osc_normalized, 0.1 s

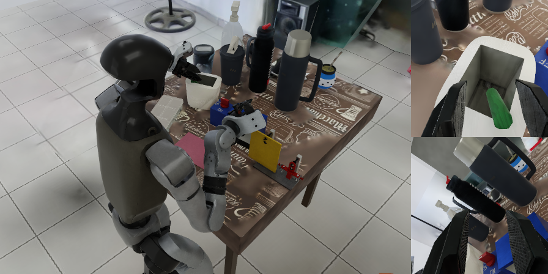R 325 -58 227, 96 29 -1, 16 -56 -81, 29. L 375 259 137, 71 -46 -54, -53 -85 2, 42. Camera -240 -574 864, 43 56 -71, 79 -61 0

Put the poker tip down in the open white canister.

[0.000, 0.000, 0.000, 0.000, 0.000, 0.000, 0.27, -0.001, 0.000, -0.003, -0.003, 0.003, 0.002, -0.10]
